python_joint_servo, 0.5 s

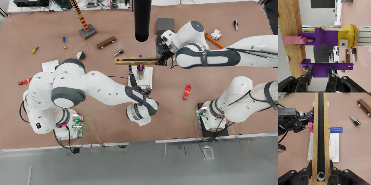R joints 65 -21 -16 -149 19 148 -53, 295 -127 278, 2 41 -91, 100 -3 1, 34. L joints -66 37 -30 -117 86 69 -64, 251 47 211, 98 22 1, 1 -1 -100, 34. Camera -177 11 1164, 29 -1 -96, -6 -100 0
right.servo_j([1.136, -0.370, -0.287, -2.601, 0.326, 2.584, -0.922])
right.gripper.move(0.034)
left.servo_j([-1.156, 0.645, -0.522, -2.050, 1.508, 1.200, -1.113])
left.gripper.move(0.034)

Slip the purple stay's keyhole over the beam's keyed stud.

right.gripper.move(0.000)
left.servo_j([-1.156, 0.645, -0.522, -2.054, 1.512, 1.199, -1.113])
left.gripper.move(0.047)
